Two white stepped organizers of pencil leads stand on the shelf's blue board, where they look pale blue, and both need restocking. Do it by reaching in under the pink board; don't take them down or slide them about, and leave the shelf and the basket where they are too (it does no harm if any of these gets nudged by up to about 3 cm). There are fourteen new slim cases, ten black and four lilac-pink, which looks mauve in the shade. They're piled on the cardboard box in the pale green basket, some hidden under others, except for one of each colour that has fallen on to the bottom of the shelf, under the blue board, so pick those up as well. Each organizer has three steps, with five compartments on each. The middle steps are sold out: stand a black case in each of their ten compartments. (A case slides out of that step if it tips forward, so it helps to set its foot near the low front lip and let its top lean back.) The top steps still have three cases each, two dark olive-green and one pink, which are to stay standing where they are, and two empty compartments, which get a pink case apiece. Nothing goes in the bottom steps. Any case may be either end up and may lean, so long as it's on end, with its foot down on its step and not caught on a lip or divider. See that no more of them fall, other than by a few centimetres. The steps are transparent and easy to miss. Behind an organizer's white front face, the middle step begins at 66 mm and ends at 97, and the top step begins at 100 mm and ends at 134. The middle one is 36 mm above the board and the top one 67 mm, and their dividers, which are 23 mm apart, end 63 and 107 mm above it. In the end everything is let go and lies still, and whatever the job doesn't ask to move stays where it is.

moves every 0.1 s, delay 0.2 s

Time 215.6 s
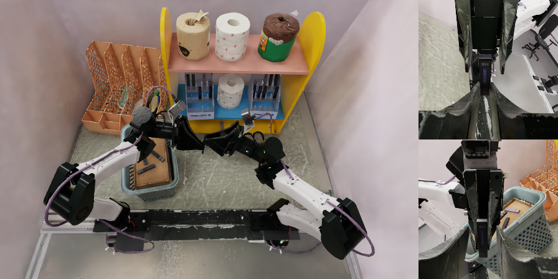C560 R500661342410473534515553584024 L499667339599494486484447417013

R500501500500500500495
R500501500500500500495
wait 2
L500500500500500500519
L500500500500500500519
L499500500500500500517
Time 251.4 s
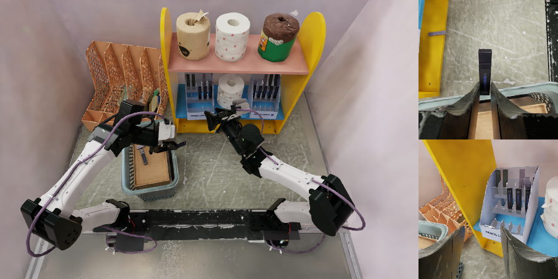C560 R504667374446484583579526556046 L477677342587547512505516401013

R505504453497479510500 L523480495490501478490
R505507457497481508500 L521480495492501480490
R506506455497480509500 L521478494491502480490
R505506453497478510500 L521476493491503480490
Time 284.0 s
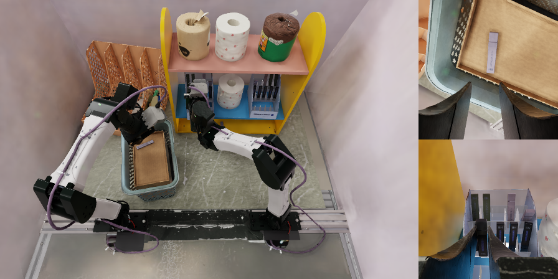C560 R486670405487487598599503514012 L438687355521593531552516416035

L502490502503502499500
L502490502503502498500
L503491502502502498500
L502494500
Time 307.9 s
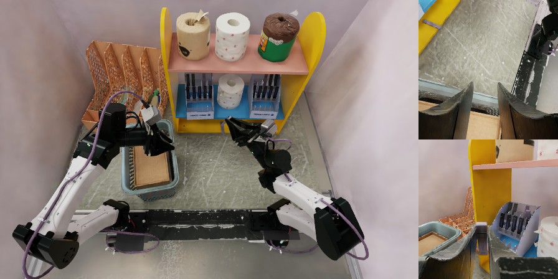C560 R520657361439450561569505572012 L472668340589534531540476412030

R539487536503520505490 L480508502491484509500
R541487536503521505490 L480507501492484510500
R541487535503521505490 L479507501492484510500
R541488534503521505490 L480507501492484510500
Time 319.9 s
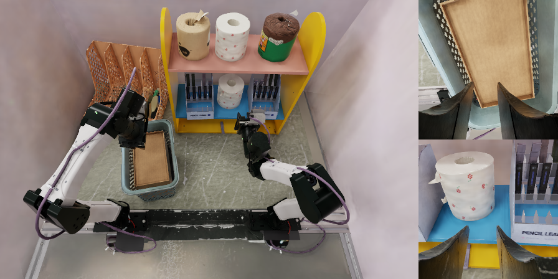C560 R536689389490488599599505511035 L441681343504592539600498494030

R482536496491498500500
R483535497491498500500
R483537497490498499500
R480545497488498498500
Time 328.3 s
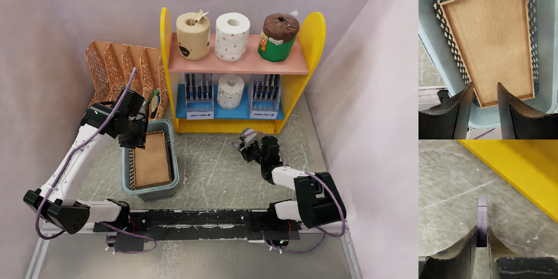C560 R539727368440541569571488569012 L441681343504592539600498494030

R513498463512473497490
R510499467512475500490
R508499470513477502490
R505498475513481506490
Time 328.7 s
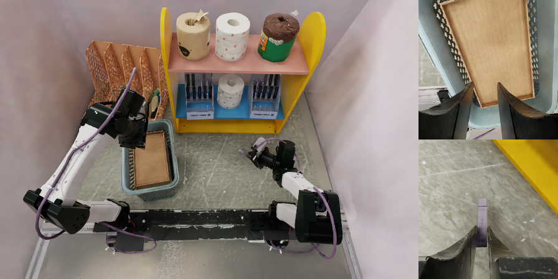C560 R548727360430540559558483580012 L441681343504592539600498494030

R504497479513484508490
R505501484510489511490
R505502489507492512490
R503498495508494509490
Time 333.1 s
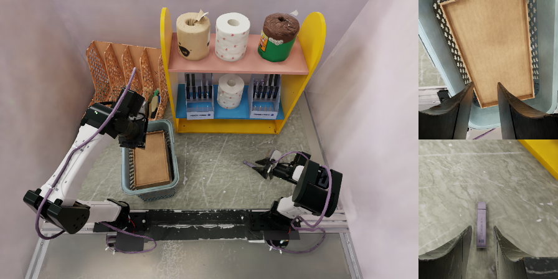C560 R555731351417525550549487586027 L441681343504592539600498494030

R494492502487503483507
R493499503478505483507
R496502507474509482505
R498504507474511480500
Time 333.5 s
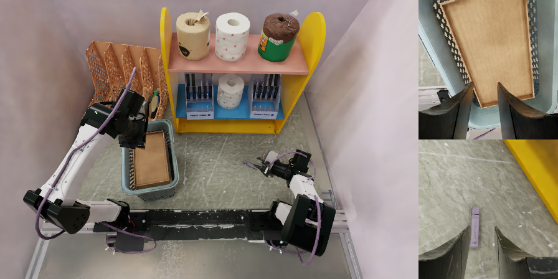C560 R554725351423535553544470585032 L441681343504592539600498494030

R497503506476512479500
R497501507479512479500
R501503506484511484500
R503504505484513483500
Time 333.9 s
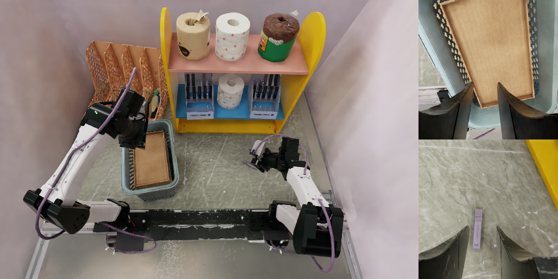C560 R550723353433559545540478589034 L441681343504592539600498494030

R503503505485513481500
R501500506488511485500
R501498507489512483500
R504500505488514481500
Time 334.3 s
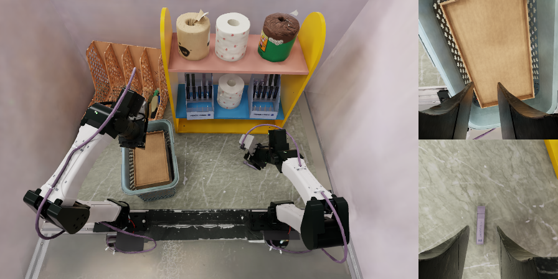C560 R548724354447575539542483589034 L441681343504592539600498494030

R501498506489512482500
R499497507492509486500
R501497506495508489500
R501497505497506492500
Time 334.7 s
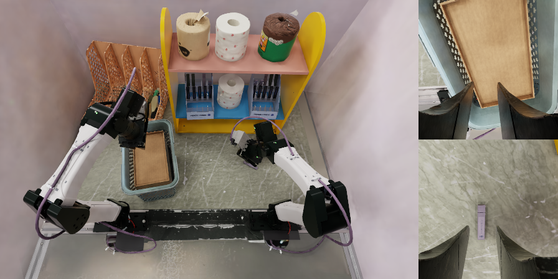C560 R546723355462586534544485588034 L441681343504592539600498494030

R500497505498505495500
R500497505499504497500
R500497506500504498500
R498496506500503499500
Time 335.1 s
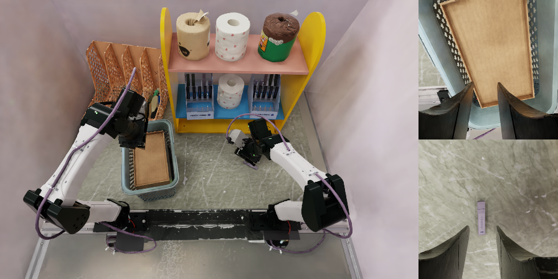C560 R546723355469590532546485588034 L441681343504592539600498494030

R497496507
R497497506
R499499503
hold
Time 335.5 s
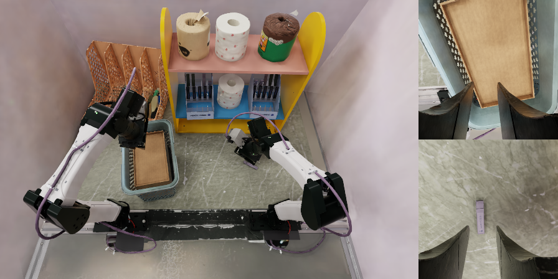C560 R546722355471590532548485587034 L441681343504592539600498494030

hold
hold
hold
R499507501497500499500
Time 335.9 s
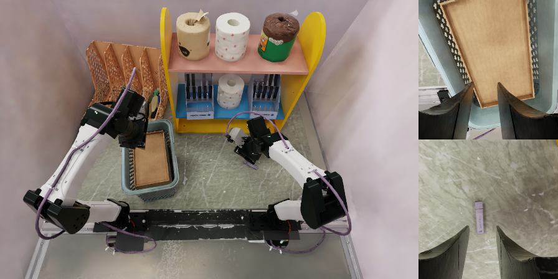C560 R546722356471590532549485586034 L441681343504592539600498494030

R499515502494500498500
R499524502490500496500
R500528501489500496500
R500524501490500496500
R499520502492500497500
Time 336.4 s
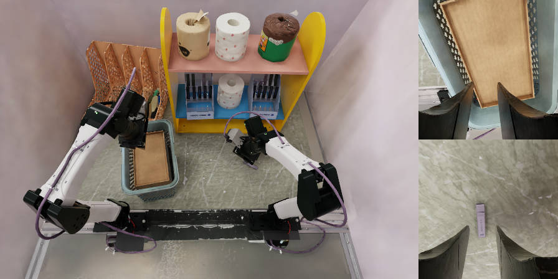C560 R546726356474593527548489587034 L441681343504592539600498494030

R499515503494500498500
R499513502495499498500
R500510500496499499500
R500509500497499499500
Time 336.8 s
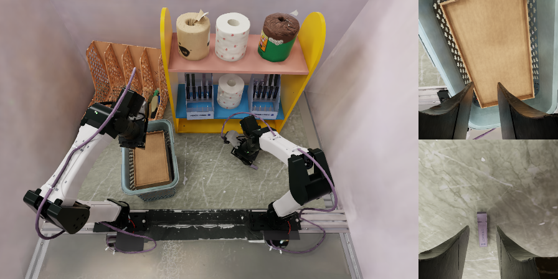C560 R546734356478596516548496588034 L441681343504592539600498494030

R500509500497499499500
R500508501
R499508501497499499500
R499506501
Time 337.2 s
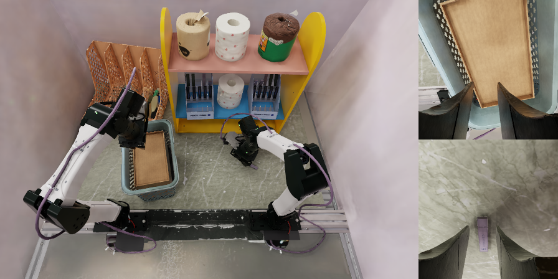C560 R546737356479597512548499588034 L441681343504592539600498494030

R499504502
R500503500
R500503500
R500503500
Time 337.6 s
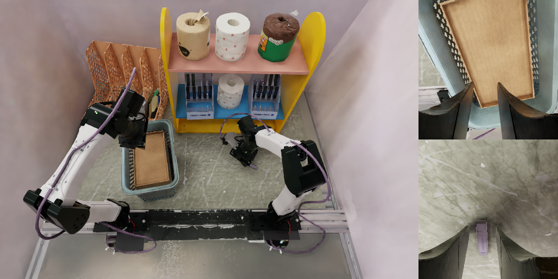C560 R546738356480598510548501588034 L441681343504592539600498494030

R500503500
R500503500
R500503500
R500503500
R500503500
R500503500
R500502500
R501502500
R500502500
R500502500500500500472
R501502500500500500472
R500502498499500500481
R500500495498500500495
R500490496502500502495
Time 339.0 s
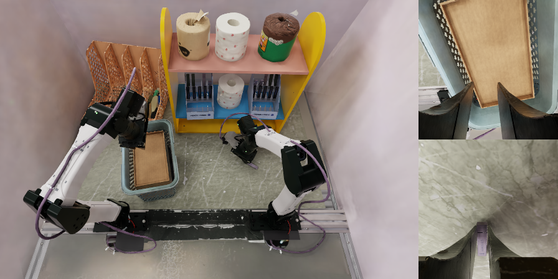C560 R546738358481598511548499588013 L441681343504592539600498494030

R500481497506500503495
R498469499513502506490
R495458502520503509490
R492456505523506512490
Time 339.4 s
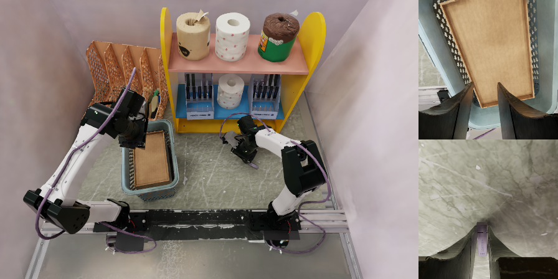C560 R546737358480597513548498588012 L441681343504592539600498494030

R488461509524508513490
R486467511522509514490
R484470513522510515490
R482466517523510516490
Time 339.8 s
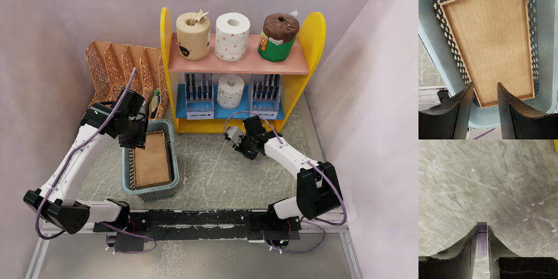C560 R544726360471589534552484584012 L441681343504592539600498494030

R480462520525511517490
R478457524525512518490
R476454526525512519490
R474450530524512520490
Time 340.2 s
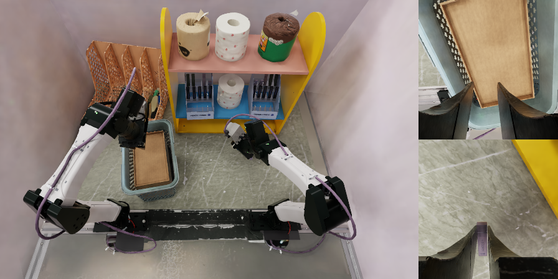C560 R538719363463577553559476577012 L441681343504592539600498495030

R473446531524512521490
R471441532524512522490
R470436533525512523490
R468431535526512523490
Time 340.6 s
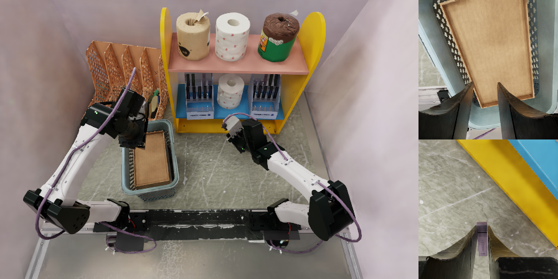C560 R529709370457559569569472567012 L441681343504592539600498495030

R468426537526512524490
R478437530521510520490
R480433528522511520490
R479431527523511521490
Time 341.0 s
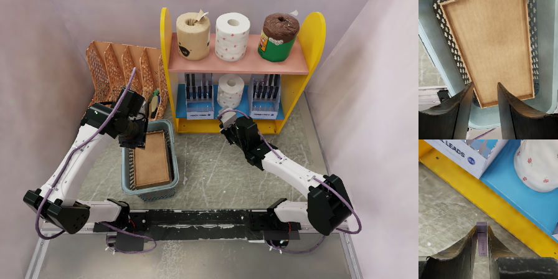C560 R519697378455538581577472557012 L441681343504592539600498495030

R474426528525512523490
R474422528527512525490
R479422526527513526490
R482422524527514527490
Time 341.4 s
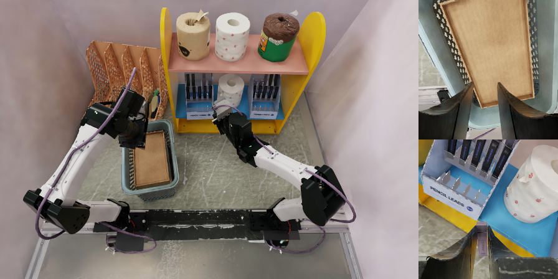C560 R510685385457518588584474547012 L441681343504592539600498495030

R486424520527514528490
R490427517526514529490
R494431513525513530490
R498434511525513531490
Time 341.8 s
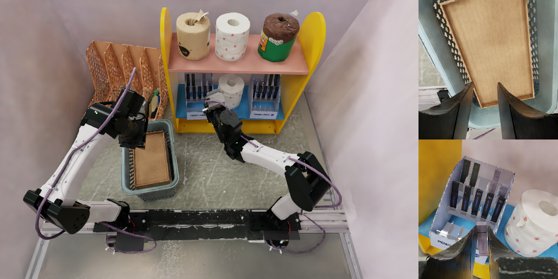C560 R501672393464493593592481534012 L441681343504592539600498495030

R499439509524512531490
R500445508524511530490
R503460509518509522490
R505473509513507515490
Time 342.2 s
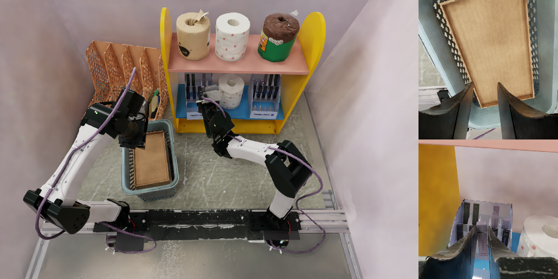C560 R495662399478469593598498522012 L441681343504592539600498495030

R507482508508505509490
R507484508506504507490
R506486506504503505490
R505488506503503503490
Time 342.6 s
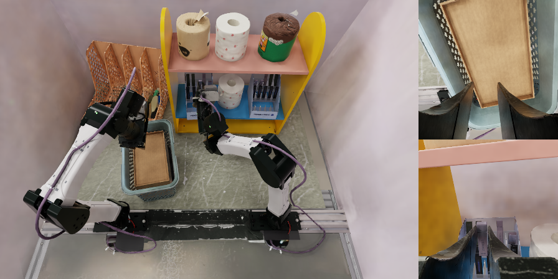C560 R493659403488458590598508517012 L441681343504592539600498495030

R507490506503503502490
R507491507502503502490
R507493508502503501490
R507492508502503501490
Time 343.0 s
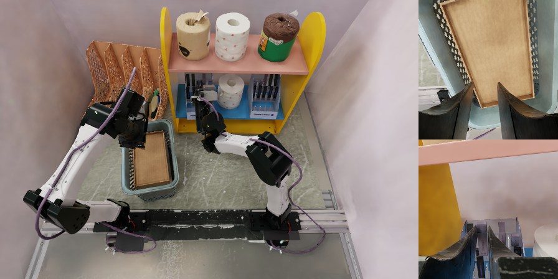C560 R492660405490457590598509516012 L441681343504592539600498495030

R507491507502502501490
R508489504502502502490
R508487503502502502490
R507486502502501502490
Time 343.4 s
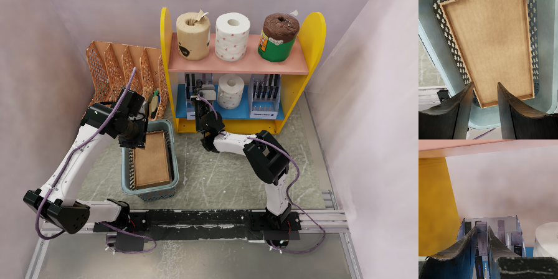C560 R492662407490458590599508514012 L441681343504592539600498495030

R507486502502501502490
R507487501502501502490
R507488501502501502490
R506488501
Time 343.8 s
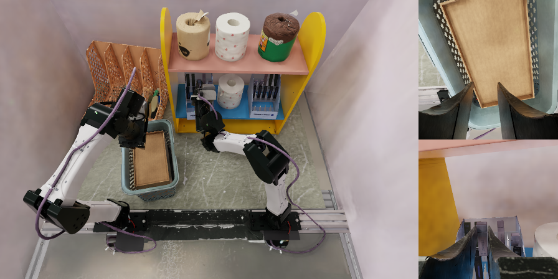C560 R492662407491458590599509514012 L441681343504592539600498495030

R504489500
R503491499
R502493498
R501494498
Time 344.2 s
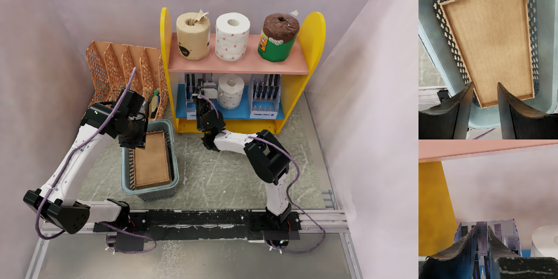C560 R493661408492457590599509513012 L441681343504592539600498495030

R501494498
R501494498
R501495498
R501496498
R500498499
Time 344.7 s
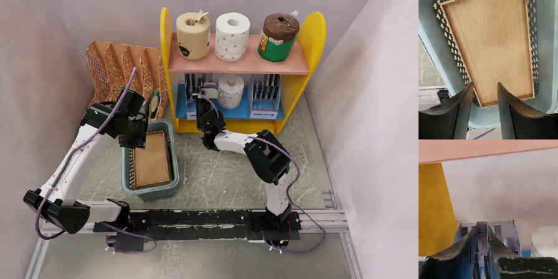C560 R493660408492457590599509513012 L441681343504592539600498495030

hold
R499502500
R499502500
R499503500
